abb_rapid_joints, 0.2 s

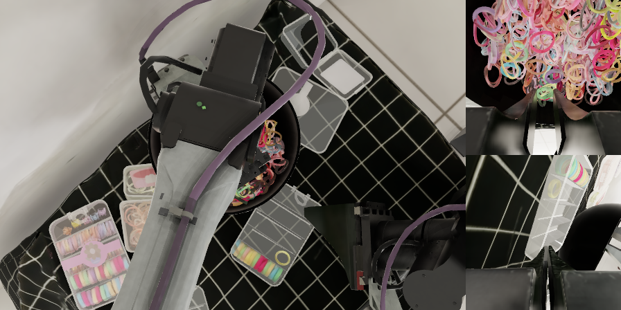R joints 93 108 36 27 36 -61, 109 -38 16, 56 59 -58, 38 44 82, 0. L joints -59 134 116 -69 -4 -49, 212 8 55, 9 -2 -100, -17 -98 0, 18. Camera 138 68 792, 13 -11 -99, -68 -73 -1
T_ROB_R: MoveAbsJ [92.6,108.0,35.8,26.7,35.9,-60.7], vmax, fine, tool0;
T_ROB_R: g_MoveTo 0.0;
T_ROB_L: MoveAbsJ [-59.4,133.9,115.9,-68.6,-3.8,-49.5], vmax, fine, tool0;
T_ROB_L: g_MoveTo 18.5;

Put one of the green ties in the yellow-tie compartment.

T_ROB_R: MoveAbsJ [92.6,108.0,35.5,25.5,35.1,-60.7], vmax, fine, tool0;
T_ROB_L: MoveAbsJ [-59.7,128.3,115.1,-67.8,-3.6,-47.5], vmax, fine, tool0;
T_ROB_L: g_MoveTo 5.0;
